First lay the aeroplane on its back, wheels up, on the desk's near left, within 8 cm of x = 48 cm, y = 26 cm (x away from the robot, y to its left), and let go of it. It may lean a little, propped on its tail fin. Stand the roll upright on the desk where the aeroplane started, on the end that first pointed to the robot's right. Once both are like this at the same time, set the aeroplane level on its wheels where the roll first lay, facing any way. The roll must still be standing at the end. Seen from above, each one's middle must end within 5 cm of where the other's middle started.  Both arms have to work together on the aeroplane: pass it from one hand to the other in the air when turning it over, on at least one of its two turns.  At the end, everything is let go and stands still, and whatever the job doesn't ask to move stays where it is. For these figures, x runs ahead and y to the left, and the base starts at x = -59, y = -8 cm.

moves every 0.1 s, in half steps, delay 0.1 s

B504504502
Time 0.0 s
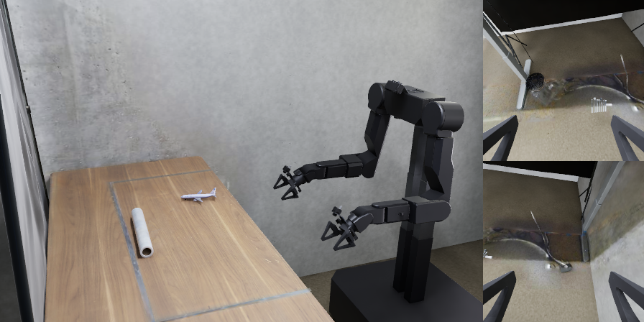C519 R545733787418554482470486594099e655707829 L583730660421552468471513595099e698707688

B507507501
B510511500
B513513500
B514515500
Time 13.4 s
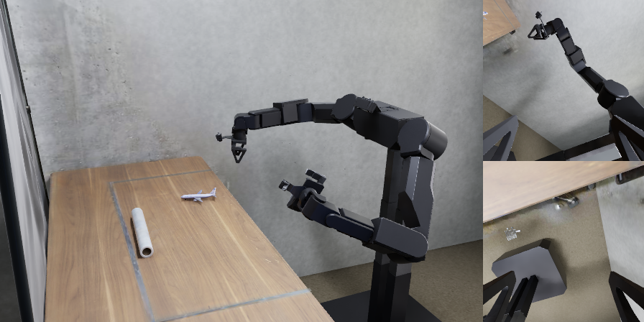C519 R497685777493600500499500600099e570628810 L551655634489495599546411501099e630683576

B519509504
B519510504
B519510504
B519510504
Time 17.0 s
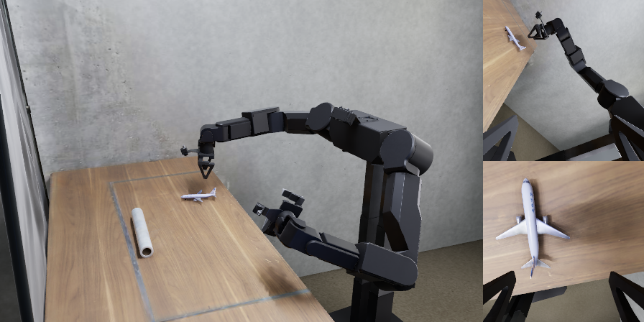C519 R463685730493600500492500600099e533628769 L527655592482495598546411504099e610683540

B519509504
B519509504
B519509504
B519509504
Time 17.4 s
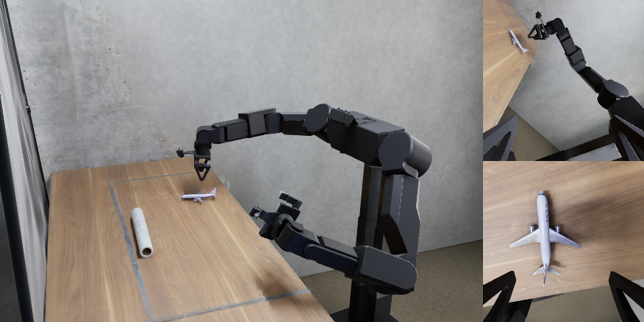C519 R459685725493600500491500600099e529628764 L524655588481495598546411505099e608683536

B519509505
B519509504
B519509504
B519509504
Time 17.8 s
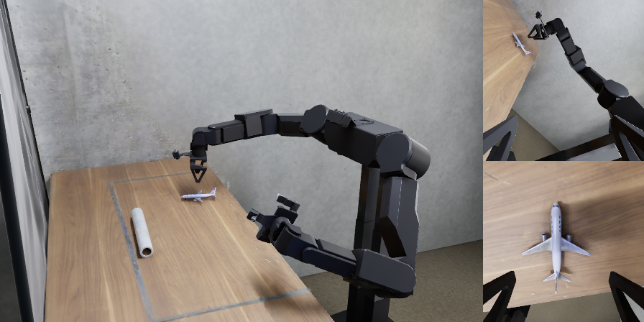C519 R455685720493600500490500600099e525628759 L522655583480495598546411505099e606683532

B519509504
B514507503
B510505502
B505503501
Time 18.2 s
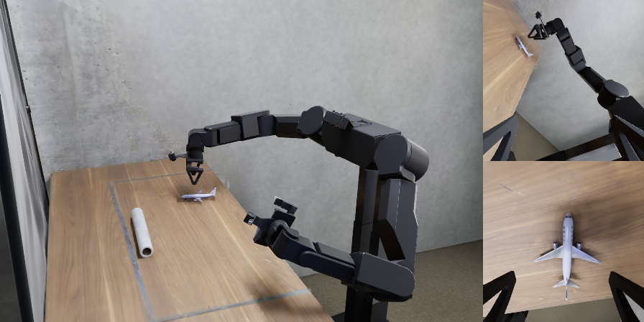C519 R452685715493600500489500599099e522628755 L520655578479495598546411505099e605683528

hold
hold
hold
R495506502
R490514506498502499500
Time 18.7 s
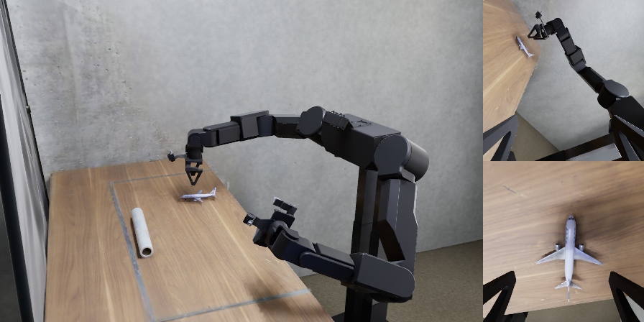C519 R452685714493600500489500599099e521628754 L519655578479495598546411505099e604683527

R480532512499504497495
R476550512499504497495
R478560509499504497478e478510482
R486560511502502496481e481504484
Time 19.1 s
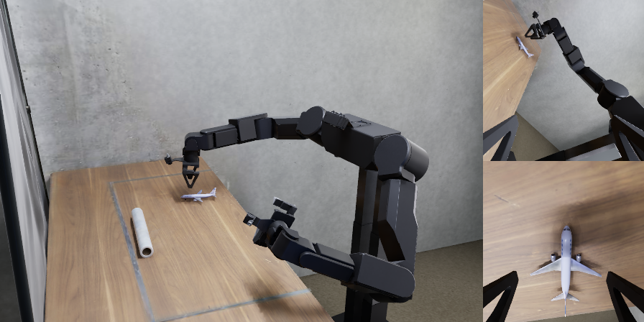C519 R448691715492600498490501600090e520631752 L519655578479495598546411505099e604683527

R494552512503502495469
R495552509501502498480
R500556500501502498482
R506560501503500495494
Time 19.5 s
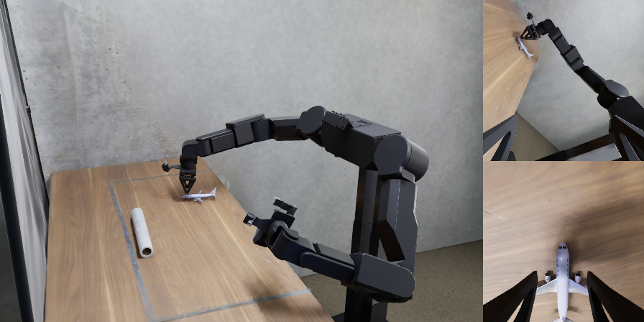C519 R444698716491600498491501600051e517632750 L519655578479495598546411505099e604683527

R512554504504500493500
R512542506503502495500
R512528508e495496497
R512522506e495492497
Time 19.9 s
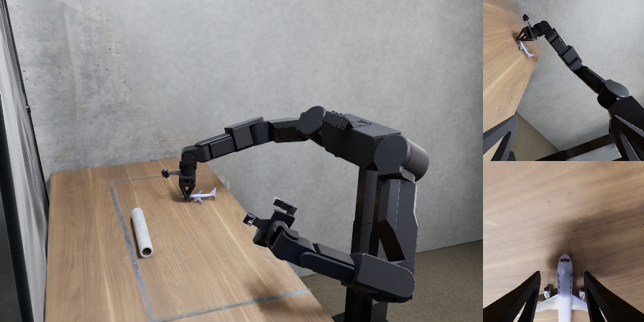C519 R445705716492600498491501600046e516635749 L519655578479495598546411505099e604683527

R508512506503500495460
R498498508502500501460
R500500509502502501469
R502500510501502498486
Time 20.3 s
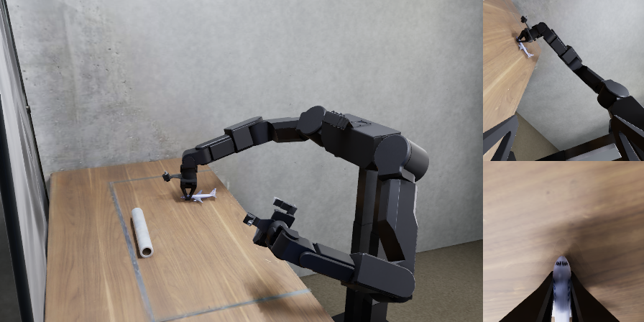C519 R446707715494600499491501600015e515635748 L519655578479495598546411505099e604683527

R501500507501500498486
R499500506500500500486
R501488503 L499500502
R502476501 L498500504
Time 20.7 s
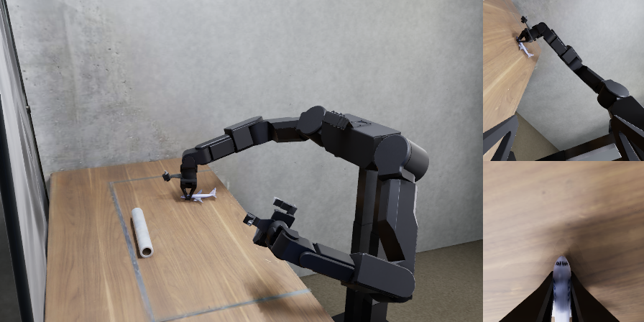C519 R446707716494600499491500600015e516634748 L519655578479495598546411505099e604683527

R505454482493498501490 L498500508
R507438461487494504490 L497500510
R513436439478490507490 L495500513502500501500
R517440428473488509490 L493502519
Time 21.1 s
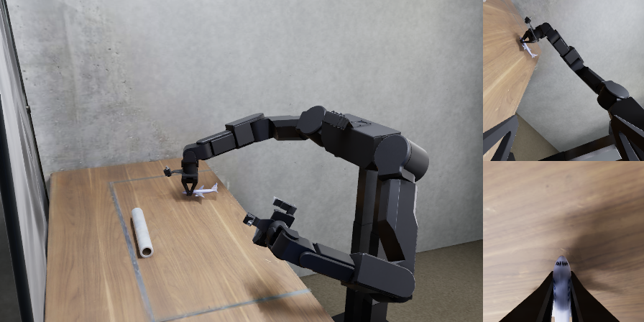C519 R448701715495600494492505600015e517631750 L519655578478495597545411505099e604683527

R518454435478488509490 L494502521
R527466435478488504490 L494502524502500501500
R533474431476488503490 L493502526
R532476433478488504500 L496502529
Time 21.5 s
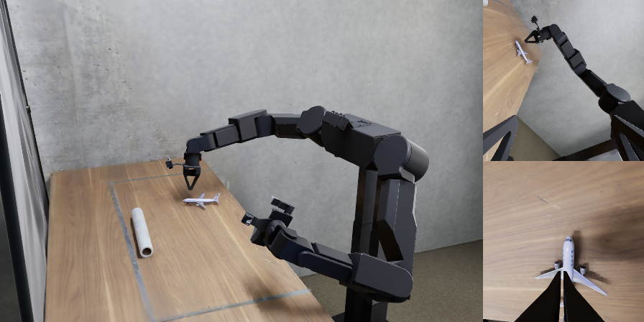C519 R450691703491597476486522597001e520627753 L517655579476494597546411506099e603684528

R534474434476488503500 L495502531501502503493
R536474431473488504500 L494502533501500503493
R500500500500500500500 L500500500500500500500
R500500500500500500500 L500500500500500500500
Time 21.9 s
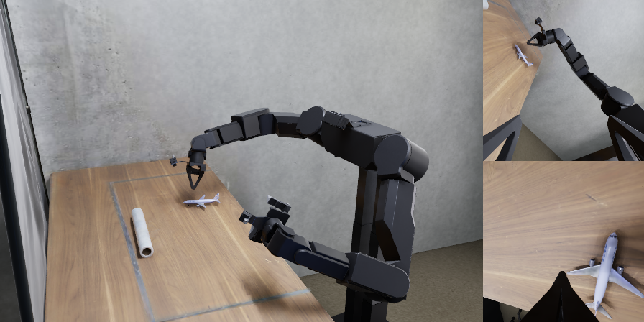C519 R454686692489592462481536591000e522626755 L515655582475494597546412506092e602685530

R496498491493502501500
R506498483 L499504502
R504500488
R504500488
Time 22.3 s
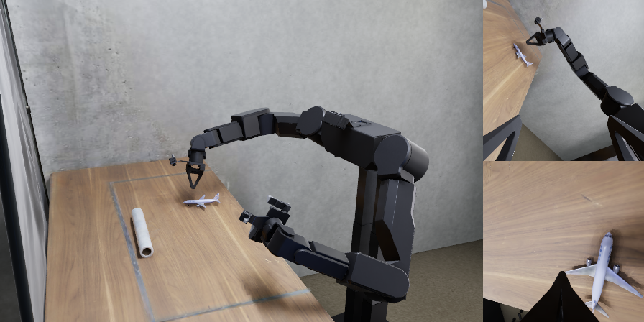C519 R453686693489591461483537591000e522626755 L515655583475493597546412506092e601685530

R504502493502498501514
R502506496506498501507
R500510504514500498514
R498518508522500496507
R496518503525500495520
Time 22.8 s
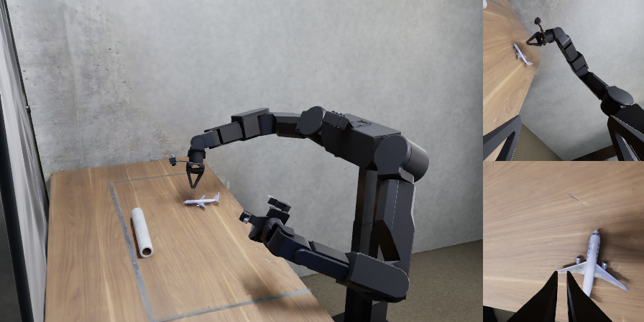C519 R453687697488595471485528595012e521627754 L515655583475493597546412506092e601685530

R495522506528502494515
R493528510527502496520
R492534507525502495513
R492552507519502494513
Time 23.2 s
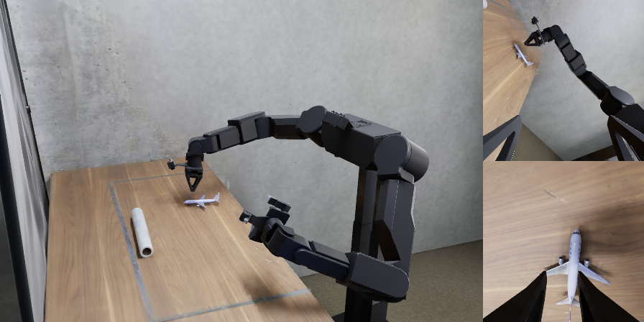C519 R452691701491599491487507599036e517630750 L515655583475494597546412506092e601685530

R490566502511502497507e476516476
R493570501506502496500e481516479
R496562498
R496542494
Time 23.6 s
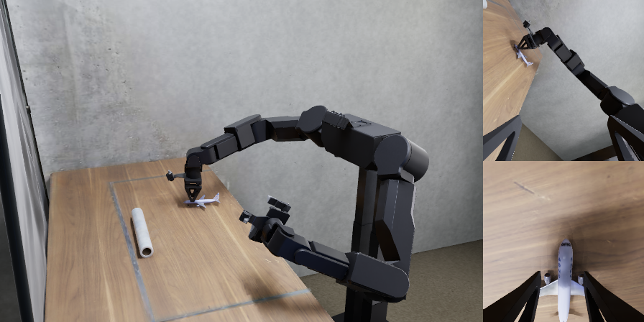C519 R451702702493600500488499599045e513632747 L515655583475494597546412506092e601685530

R502532496
R505524498
R508522497
R509518496499498497460
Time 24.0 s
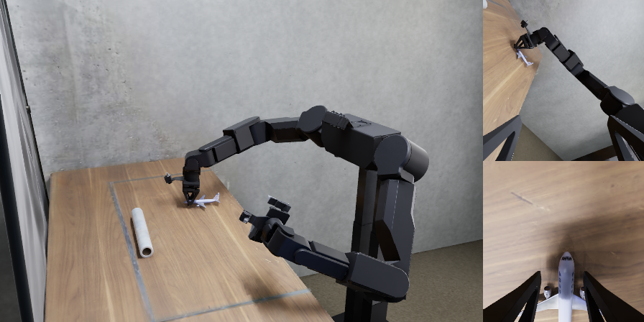C519 R449704702491600499489500599045e513634746 L515655583475494597546412506092e601685530

R508518497499498497460
R510516498500500496470
R505512498499500497485
R505512496499500497486
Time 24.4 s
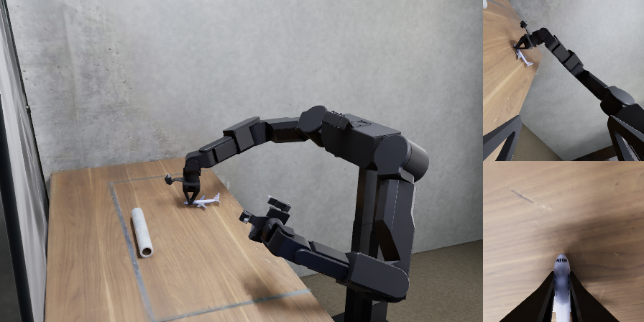C519 R449705702492600499488500599015e513634746 L515655583475494597546412506092e601685530

R505512498499500497486
R506500496 L499500502
R506488496
R511464483494496499490 L497500505
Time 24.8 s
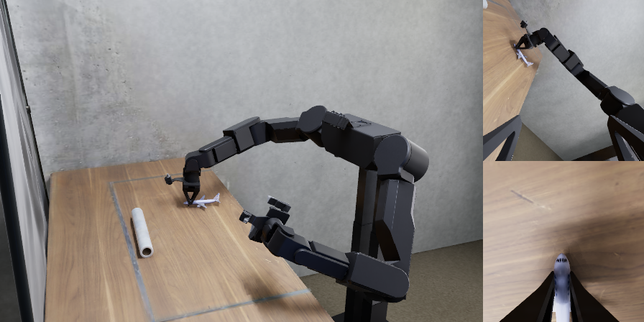C519 R450705702492600499489501599015e513634746 L515655583475494597546412506092e601685530

R512440472487494503490e509466514 L496500507
R513428453478492507490e513462518 L496500512
R508420450476492512490 L495500518502500501500
R507438456478492511490 L497498519
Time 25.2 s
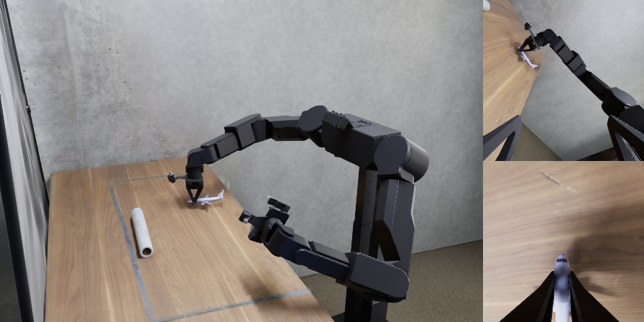C519 R454700696496599489487511599015e514631747 L515655583474494596546412507092e601685530

R510442449476490512490 L497498523
R517444446472490510490 L496498525502502501500
R521452455478490509490 L496498525
R522456453478490509490 L498498526503502504494
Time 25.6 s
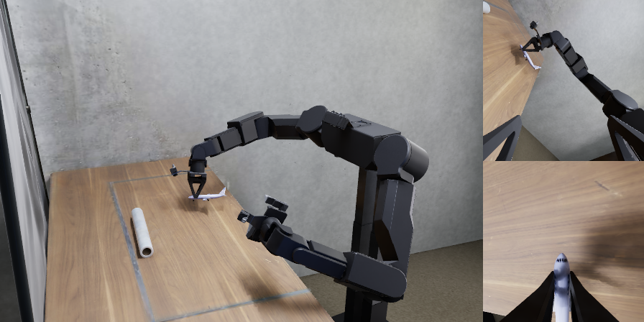C519 R457692685492595470482528594015e516629750 L513655585473493596546412507092e600686531

R524452445473490509490 L495500527503500504494
R522454453478490509490 L497500528
R524454454478490509490 L499502533
R525452447473490509490 L498502535
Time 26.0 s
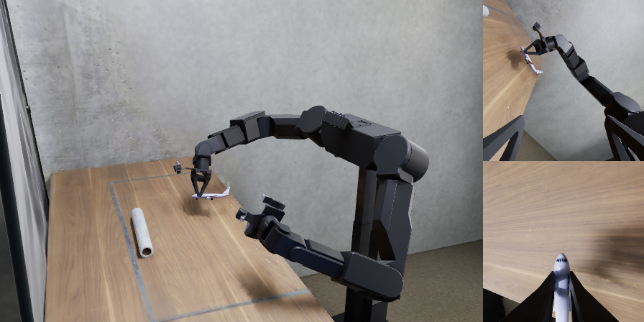C519 R461686675492588454476543587015e518629751 L511655587472492596547412507086e598687533

R524456454478490509490 L500500536504502502500
R524456454476492508490 L499500538504502502495
R526452446471490508490 L498502539504502502495
R524456454478490507490e507516504 L499502538
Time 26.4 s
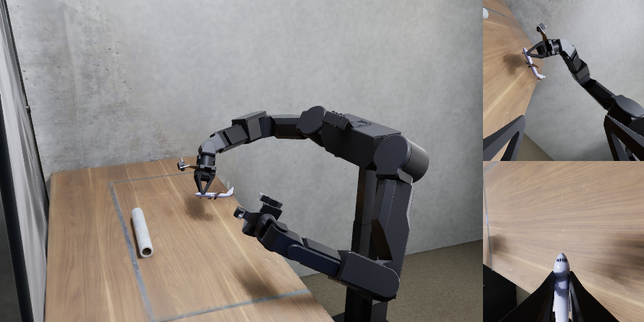C519 R465679664492578438471558576015e519629752 L509655591470491595548413507082e596688535

R523456451478492509490e506524501 L499502538
R528454436470490510490 L496502538504502502500
R533460440475488505490 L499500538e490518529
R528456445474488507490 L500502536504502502495
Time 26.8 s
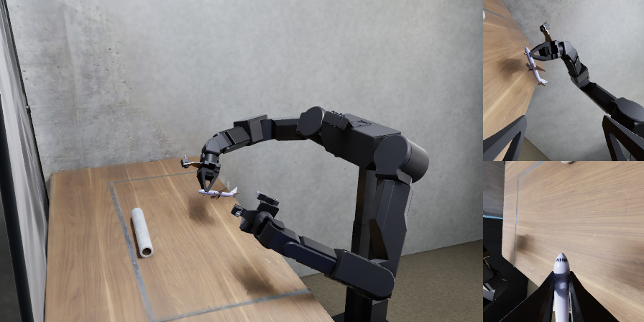C519 R469673655493566425466569564015e520633752 L507656596470490595549413506081e594689538

R529450439469490509490 L497502532504500500495
R529460448474490507490e502554487 L499500529
R534460443474488507490e503568481 L501500530504502502500
R528452436469490509490 L499502533
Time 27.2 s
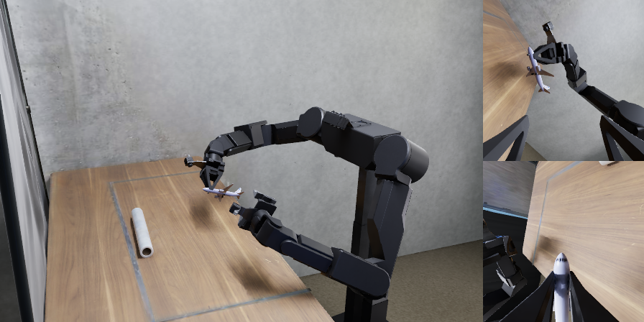C519 R474667645496552415461578549015e520640750 L506656600469489594549413506076e592691542

R528452445473490509490 L501502530
R528452449473492509490 L501502528504502502500
R531450444471490508490e500574462 L499504524
R533456445474490507490e501580458 L500504527
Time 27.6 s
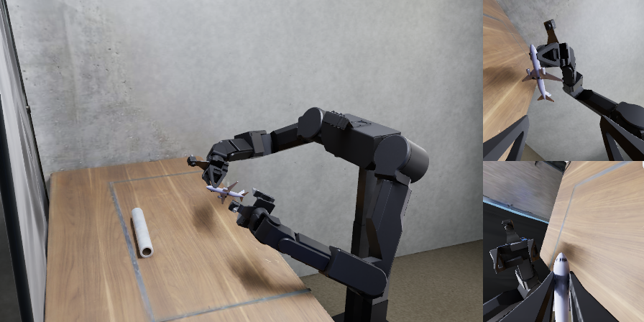C519 R478661635498536407456584533015e519651745 L505655604469488594551414506076e591692543

R530452441470492507490 L499506524
R527452451473492509490 L499506520503500499500
R523452456475492510490 L499506520
R517464471484494510490e501546462 L502506517
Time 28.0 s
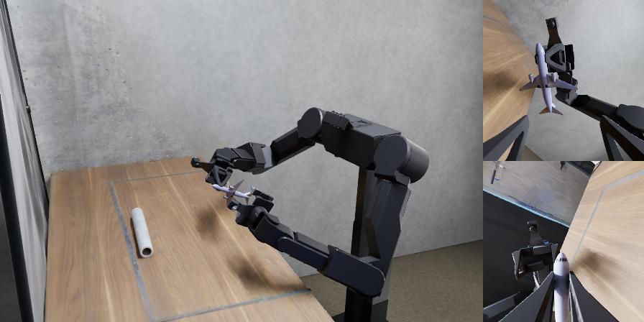C519 R482656625503520402455588517015e519663738 L504655606468487594551414506076e590692545

R512468477488496510490e503544463 L503506515503502499495
R512458477482498509490 L502506514503502499495
R517468475485496508490 L502506514
R515472480489496508490 L502506514
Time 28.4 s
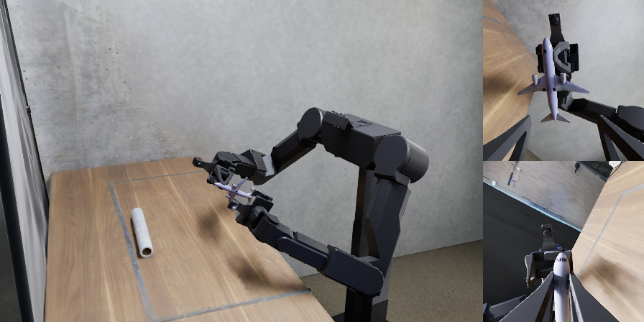C519 R485652619506509401453588505015e519672730 L504656607468486594552414505071e590693546

R512474486490498506490 L503506513
R509476487492498507490e502524474 L503506513
R511476488492498507490e503526472 L502506514
R509470487488498505490 L502506514
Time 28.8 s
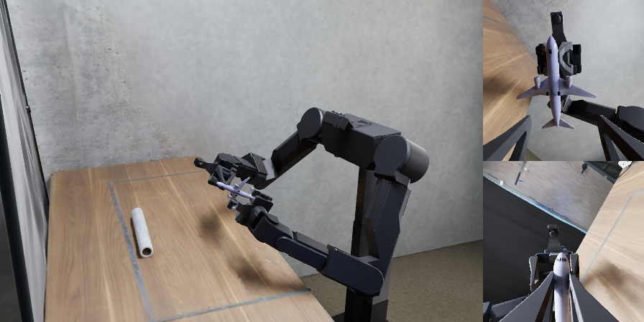C519 R486650616507504400451587500015e520675727 L504656607469486594552414505071e589693546

R509476491492498507490 L502504510
R505480494495500506490 L501504507
R504482497497500505490 L501504507
R503484499497500505490 L502502505
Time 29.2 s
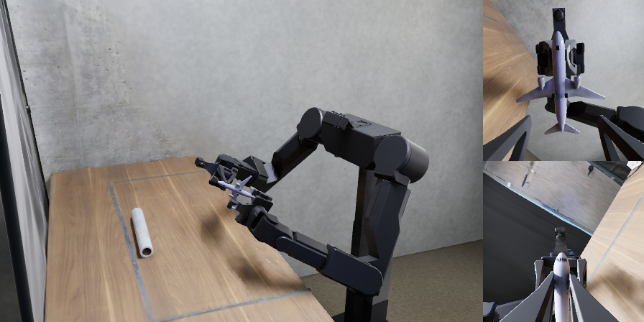C519 R488649614508500400451587496015e520678724 L504656608469486594551414504071e589693547

R503484499497500505490e499504493
R503484499497500505490
R502482501497500505490
R503486504
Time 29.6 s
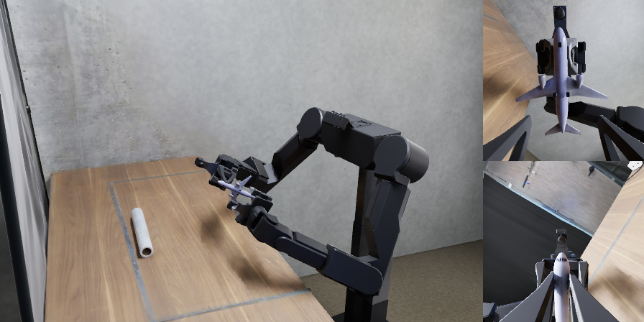C519 R487648613508499400451587495015e520679723 L504656609469486594551414504071e589693547

R503490504
R501494503
hold
hold
